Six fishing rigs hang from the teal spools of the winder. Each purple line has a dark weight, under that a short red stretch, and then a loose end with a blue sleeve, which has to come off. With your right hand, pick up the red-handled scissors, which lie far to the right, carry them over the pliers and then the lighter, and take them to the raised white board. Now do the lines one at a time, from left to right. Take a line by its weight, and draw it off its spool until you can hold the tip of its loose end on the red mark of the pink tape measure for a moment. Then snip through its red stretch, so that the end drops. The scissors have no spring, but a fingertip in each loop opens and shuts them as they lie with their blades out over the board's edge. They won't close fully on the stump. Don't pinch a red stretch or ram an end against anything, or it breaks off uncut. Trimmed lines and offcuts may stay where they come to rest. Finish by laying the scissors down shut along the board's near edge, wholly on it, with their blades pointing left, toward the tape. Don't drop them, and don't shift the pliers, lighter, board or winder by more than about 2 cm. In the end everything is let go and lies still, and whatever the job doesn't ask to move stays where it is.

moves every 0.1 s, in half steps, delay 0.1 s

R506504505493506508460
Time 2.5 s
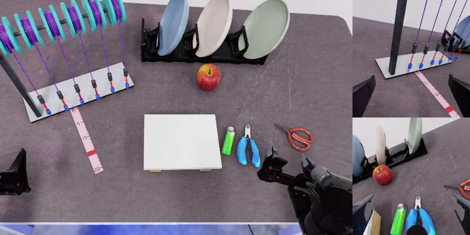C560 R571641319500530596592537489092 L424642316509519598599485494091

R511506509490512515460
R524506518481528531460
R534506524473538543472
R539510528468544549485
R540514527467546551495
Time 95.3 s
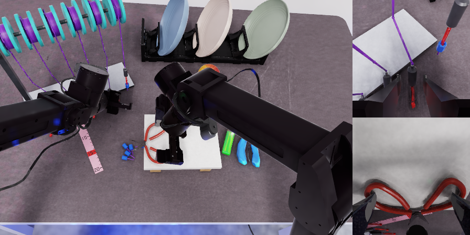C560 R500661332464593496505498400091 L467670370513570571597506476031

hold
hold
hold
hold
hold
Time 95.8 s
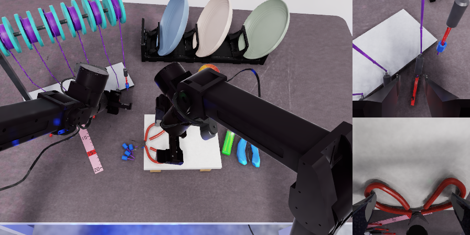C560 R500661332464593496505498400091 L467670370513570571597506476031

L498492490506500500500
L494484479510500498500
L505464476521500494500
L514450478529502494500
L537438509533504492500
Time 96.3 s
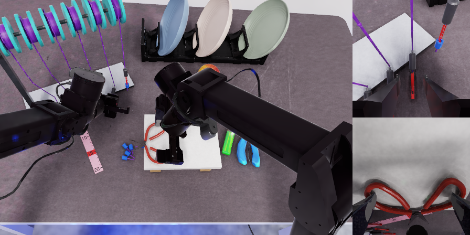C560 R500661332464593496505498400091 L468663366515559579597507476031

L552436537535504490500
L556446548533504492500
L552454550529504494500
L533480550517502496500
L521502550507500498500
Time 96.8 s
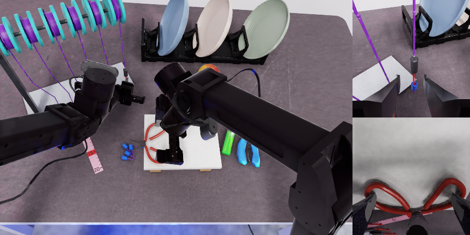C560 R500661332464593496505498400091 L479653378520541589597507475031

L511514536
L507514522
L506504511
L505502504
L504500501
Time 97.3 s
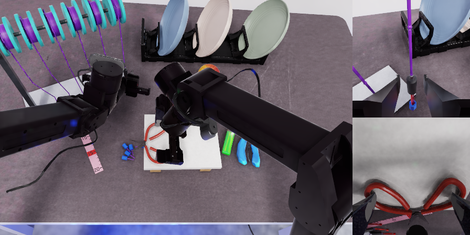C560 R500661332464593496505498400091 L480655382519541589597508476031

hold
hold
hold
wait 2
L500500500500502500469
L501500498500502500469
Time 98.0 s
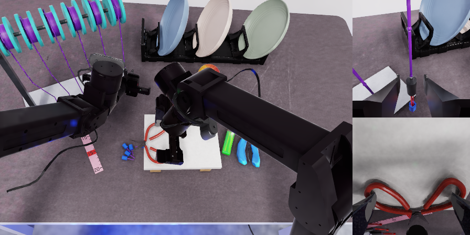C560 R500661332464593496505498400091 L480655382519541589597508476016

L500500500500500500483
L500500500500500500490
L500500500500500500490
L500500500500500500490
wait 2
L496500486
L494500471
L484502442500506500490
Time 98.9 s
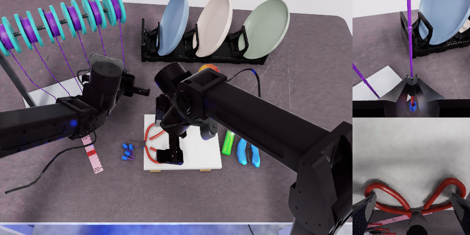C560 R500661332464593496505498400091 L480655380520541589596508475010

L474504420500510500490
L465508409500516500490
L465510406500522500490
L462510406500524500490
L462510404500526500490
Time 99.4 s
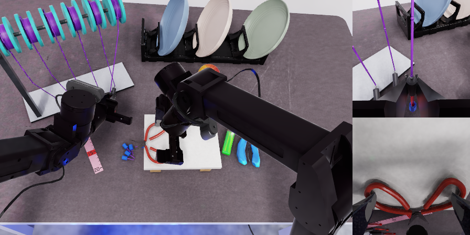C560 R500661332464593496505498400091 L471656358531540586593507463010

L462512404499526502490
L463514402499526502490
L468518412499524502490
L472522423499522502490
L484528452497514503490
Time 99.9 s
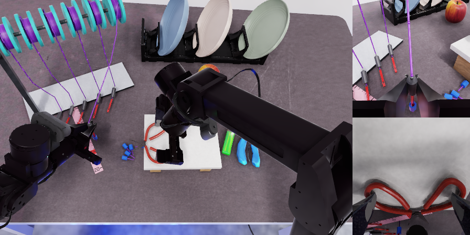C560 R500661332464593496505498400091 L463658337547538580584507447010

L496532478496506502490
L498524493
L498516496
L498510496
L500508494
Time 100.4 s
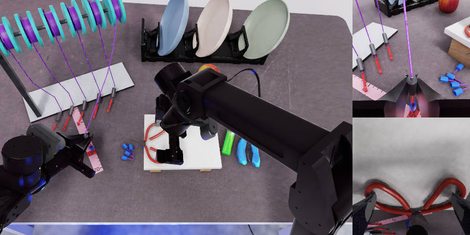C560 R500661332464593496505498400091 L462662335549539578583507445010

L500506494
L500506494
L500508494
L500506494
L500506494
L500504494
L500504497
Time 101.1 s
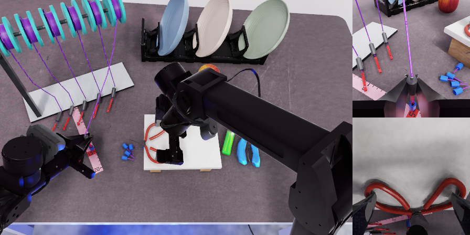C560 R500661332464593496505498400091 L463662335549539578583507444010

L500504497
L498504499
L498504499
L498504499
L498504499
L498504499
L498504499
L498504499
L498504499
hold
L498494499
L498484499
L524472497500510500490
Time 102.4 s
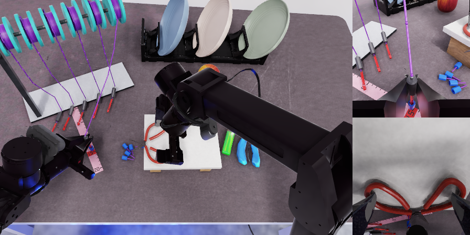C560 R500661332464593496505498400091 L463662333549542576582506444010

L552460498503520500490
L589456492507532498490
L608456488508538497490
L600462494510532495490
L585464502511524494490
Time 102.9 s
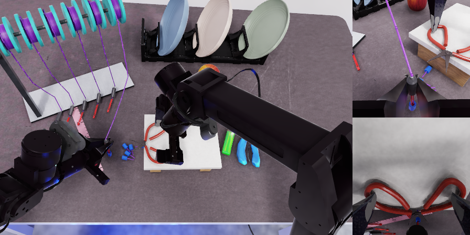C560 R500661332464593496505498400091 L480659329563545563569505427010

L567468511511512494490
L558466516511506494490
L541468520511500494490
L531468519511498494490
L521468515509498492490
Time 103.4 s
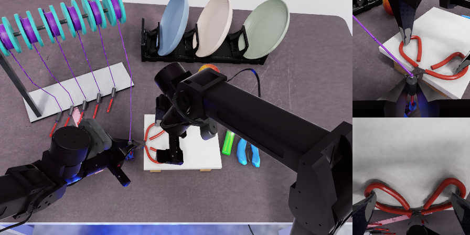C560 R500661332464593496505498400091 L491660329566546559564506424010

L514466515511500491490
L509468513511500491490
L511468512509500492490
L511470512509500492490
L509472511509500492490
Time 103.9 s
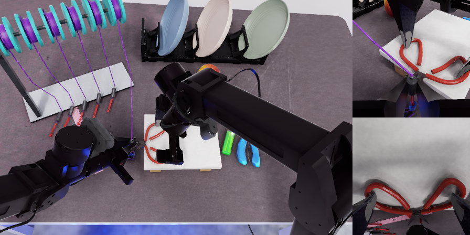C560 R500661332464593496505498400091 L492658330567543561565506424010

L508476509508500494490
L506484505
L503492503
hold
hold
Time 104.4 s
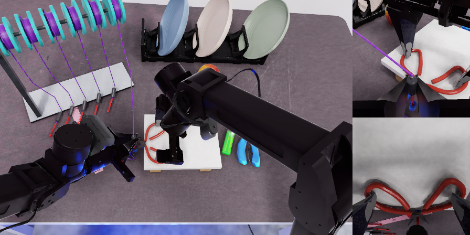C560 R500661332464593496505498400091 L493656331568540562565507424010

hold
hold
hold
R500500500500500500460
R500500500500500500460
R500500500500500500460
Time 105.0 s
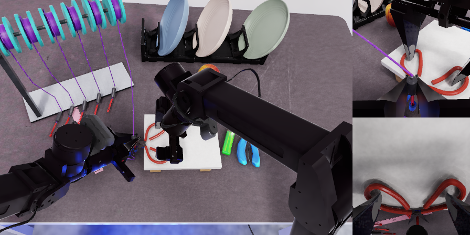C560 R500661332464593496505498400053 L493655331568540562565507424010

R500500500500500500460
R500500503501500498460
R500500503501500498469
R500500503501500498472
R500500503501500498472
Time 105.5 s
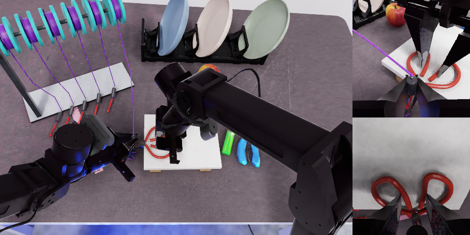C560 R499661331464593496506498400029 L493655331567540562565507425010

R500500503501500498472
hold
hold
hold
hold
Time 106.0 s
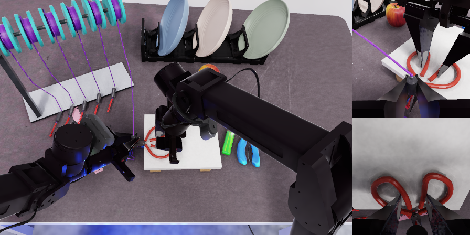C560 R499661331465593496506498400029 L492656332567540562565507425010

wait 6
R500500500500500500540
R500500500500500500540
R500500500499500502540
R500500497499500502520
R498500496499500502506
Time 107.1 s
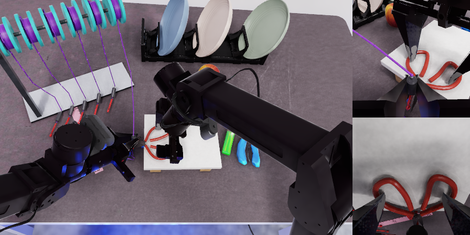C560 R500661332465594497505499400074 L493655331568540562565506424010

R497500497
hold
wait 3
L490500499
L480500496
L462504499499498502490
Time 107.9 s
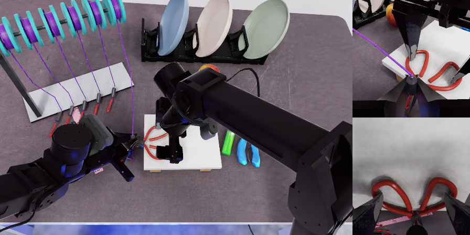C560 R500661332465594497505498400074 L490655331567540562566506425010

L449506501497498503490
L457514534491482508490
L469522566485468511490
L474526588482458511490
L472528597480452511490
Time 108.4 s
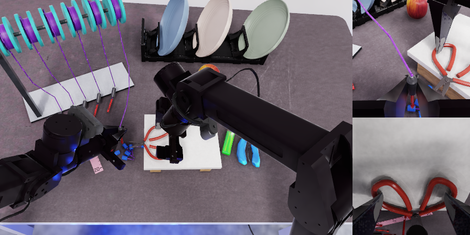C560 R500661332465594497505498400074 L482659342554548569577505436010

L473526598480450511490
L472528597478450513490
L474530591478454513490
L476532585480460511490
L488532572482474508490
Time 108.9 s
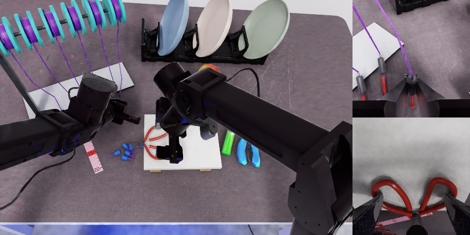C560 R500661332465594497505498400074 L477665366522563574594506467010

L495532561485484505490
L500524540489494504490
L499518526492496503490
L500510513
L499506504
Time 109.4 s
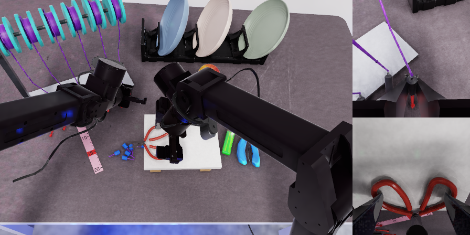C560 R500661332465594497505498400074 L477670375516569570596506473010

L499504502
hold
hold
hold
hold
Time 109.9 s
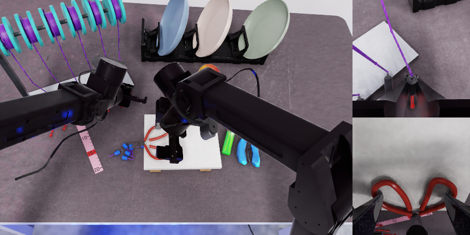C560 R500661332465594497505498400074 L477670376516570570596506473010

hold
hold
hold
hold
hold
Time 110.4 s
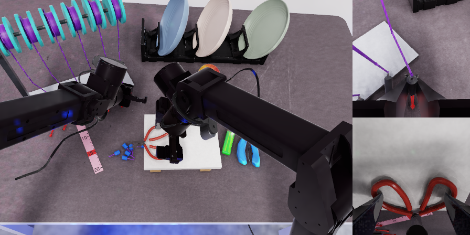C560 R500661332465594497505498400074 L477670376515570570596506473010

hold
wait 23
R500500500500500500460 L500500500500500500522
R500500500500500500460 L500500500500500500522
R500498500502500501460 L500498500503500500516
R500498500502500501460 L502492504
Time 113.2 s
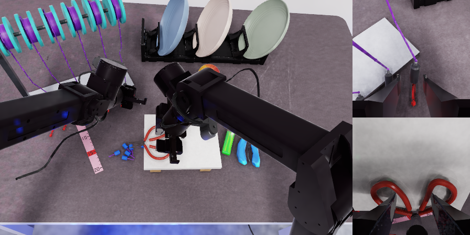C560 R500661332465593496505498400030 L476671375515571569596507473031

R502498501500500500470 L502492504
R502498501500500500487 L502490504
R500498500500500500487 L500494503
R500498500500500500487
hold
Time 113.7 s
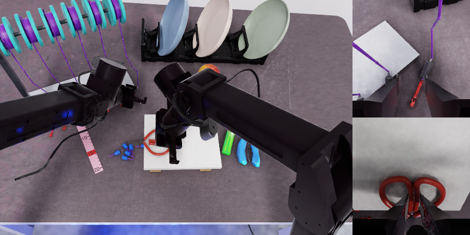C560 R499661331464593496505498400014 L477670376515569571596506473031

hold
L499492489503502500500
L497484479507502498500
L487464460517500496500
L477452443524500494500
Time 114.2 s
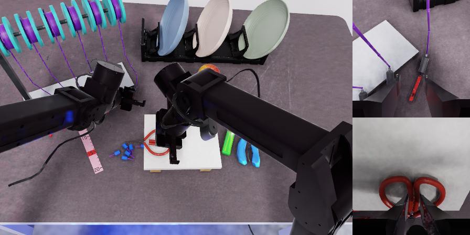C560 R500661331464593496505498400014 L475668371516566573596507473031

L470444437521500494500
L464444437517500496500
L458446435514500496500
L455450432514500496500
L457452434513500498500
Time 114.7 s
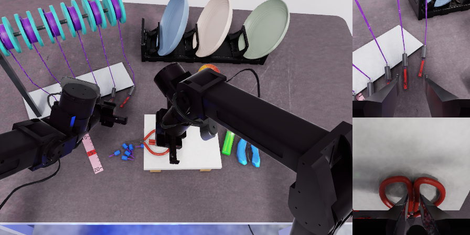C560 R500661331464593496505498400014 L466654354519554582596507474031

L459452438513500498500
L470466453508500499500
L479480466
L489496482
L495502493
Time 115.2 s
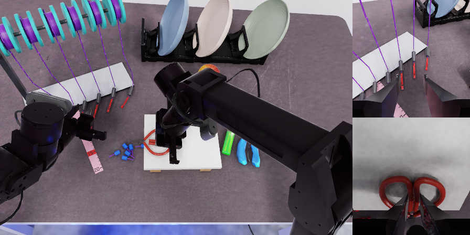C560 R500661331464593496505498400014 L459646344519548586596507474031

L500504497
hold
hold
hold
hold
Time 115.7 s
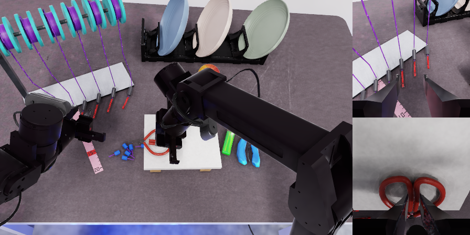C560 R500661331464593496505498400014 L459646344519548585596507474031

hold
hold
hold
hold
hold
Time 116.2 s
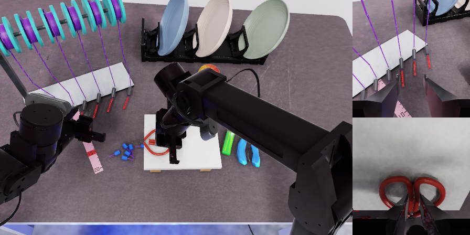C560 R500661331464593496505498400014 L459646344519549585596507474031

hold
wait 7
R500494500
R500486500
R513480498
R525476495
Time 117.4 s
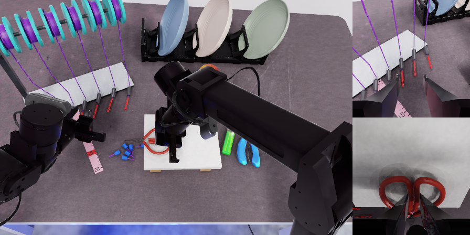C560 R501658332464593497505498400014 L459646344519549585596507474031

R549486492
R566498485
R575504483
R573502483
R558506484
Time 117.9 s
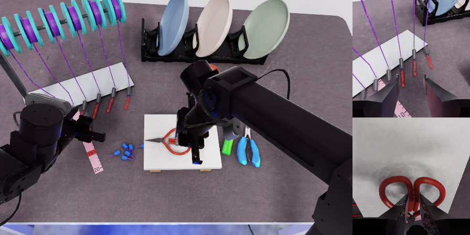C560 R517657330465594497503499400014 L459646344519549585596507474031

R544510485
R521516491
R505520494
R497516497
R497514497
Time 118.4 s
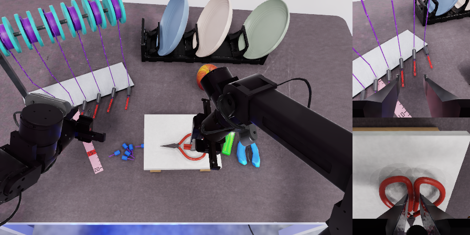C560 R521660329465594497504498400014 L459646344519549585596507474031

R497510497
R498508496
R498504496
R498504496
R500504497
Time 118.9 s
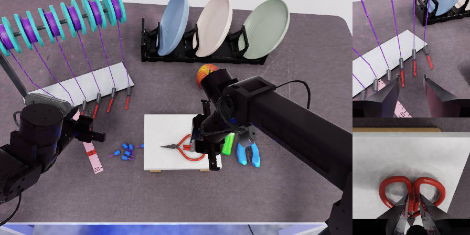C560 R521661328465593497505498400014 L459646344519549585596507474031

hold
hold
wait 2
R500500500500498500521
R500500500500498500521
R500498500500500500516
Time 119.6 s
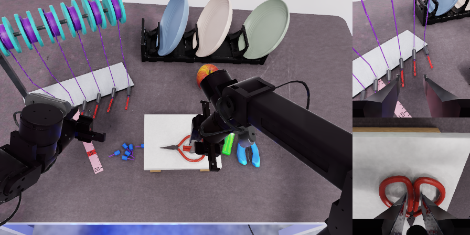C560 R521661328464593496506497400032 L459646344519549585596507474031

hold
hold
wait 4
R500494500
R500486500
R501470498
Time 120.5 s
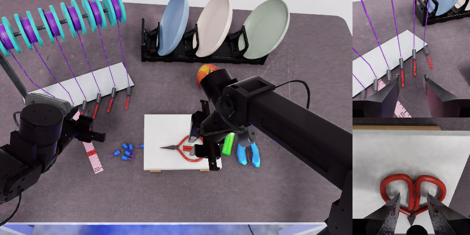C560 R520659329464593496506498400033 L459646344519549585596507474031

R504456498
R514442496
R525436495
R534432495
R536432495
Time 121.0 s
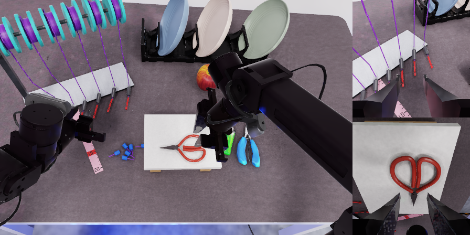C560 R525645330464593498505499400033 L459646344519549585596507474031

R528450492
R519466490
R509484492
R504492495
R500498494
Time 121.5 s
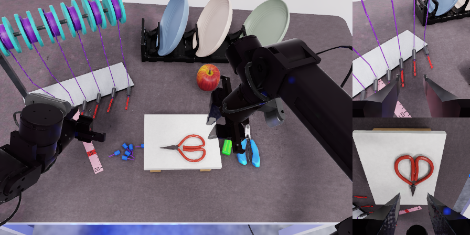C560 R528639329465594497505499400033 L459646344519549585596507474031

R498498496
hold
R498498496
hold
hold
hold
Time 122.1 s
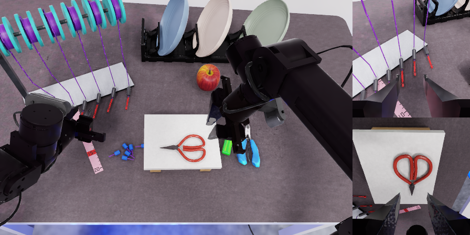C560 R528639329464593496505498400033 L459646344519549585596507474031

hold
hold
hold
hold
hold
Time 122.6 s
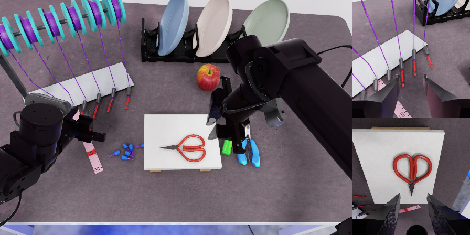C560 R528639329464593496505498400033 L459646344519549585596507474031

hold
hold
hold
hold
hold
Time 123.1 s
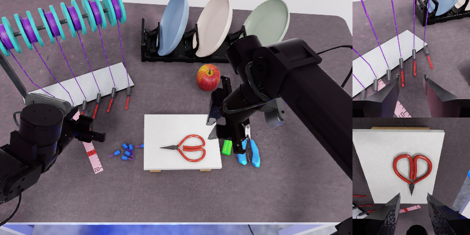C560 R528639329464593496505498400033 L459646344519549585596507474031

done
